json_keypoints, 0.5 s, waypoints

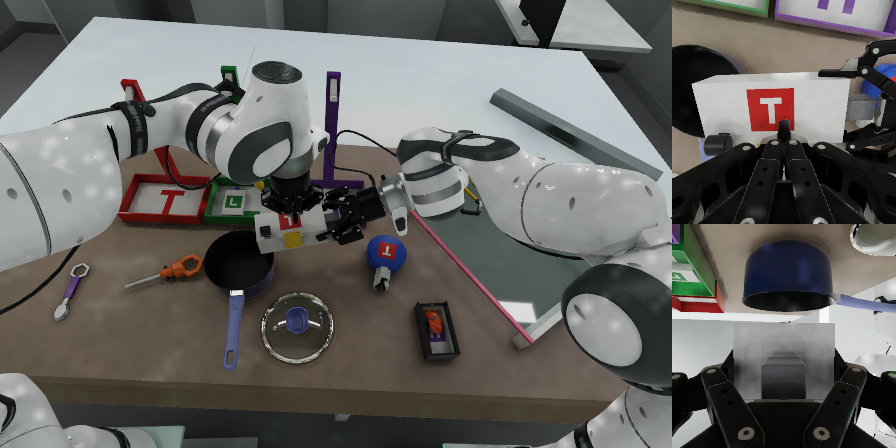R 472 29 175, -22 90 -37, -97 -24 0, 73. L 452 72 227, 1 -3 -100, 21 -98 3, 0. Camera 5 0 851, 57 -2 -82, 4 -100 5
{"right": {"points": [498.1, -79.1, 219.8, 516.9, 40.1, 174.9, 426.4, 17.9, 175.0]}, "left": {"points": [451.4, 76.2, 347.3, 454.1, 62.6, 227.7, 449.9, 82.4, 227.0]}}

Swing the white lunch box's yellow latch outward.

{"right": {"points": [498.0, -79.8, 219.7, 497.3, 34.5, 174.4, 445.8, 21.8, 174.4]}, "left": {"points": [402.1, 65.5, 342.3, 404.7, 55.9, 222.3, 399.9, 75.3, 222.4]}}
